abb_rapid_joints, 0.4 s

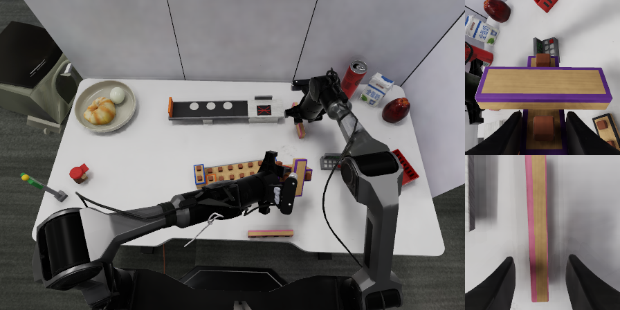R joints 12 137 -115 -1 65 3, 504 -199 57, 17 3 -99, 16 -99 0, 36. L joints -63 97 -67 34 16 17, 249 -108 202, 47 -62 -63, -77 6 -63, 31. Camera 2 0 859, 42 3 -91, 4 -100 -1
T_ROB_R: MoveAbsJ [11.7,136.7,-115.5,-1.2,64.6,3.4], vmax, fine, tool0;
T_ROB_R: g_MoveTo 36.3;
T_ROB_L: MoveAbsJ [-62.7,97.4,-67.5,34.1,15.6,17.0], vmax, fine, tool0;
T_ROB_L: g_MoveTo 30.9;

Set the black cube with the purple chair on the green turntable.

T_ROB_R: g_MoveTo 35.5;
T_ROB_L: MoveAbsJ [-65.5,91.0,-70.1,35.4,29.5,34.9], vmax, fine, tool0;
T_ROB_L: g_MoveTo 0.0;
